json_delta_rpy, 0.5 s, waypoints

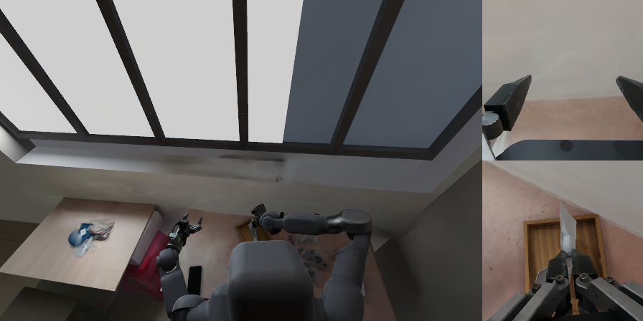R 515 -23 164, 44 21 -87, 42 -91 -1, 8. L 541 336 224, 93 -26 -27, -27 -96 0, 88. Camera -78 39 1299, 71 1 -71, -3 -100 -3

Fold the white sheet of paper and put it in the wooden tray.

{"right": {"position": {"x": 12.5, "y": -34.0, "z": -43.7}, "rotation": {"roll": -0.3, "pitch": 0.3, "yaw": -0.4}, "grip": 0.00}}
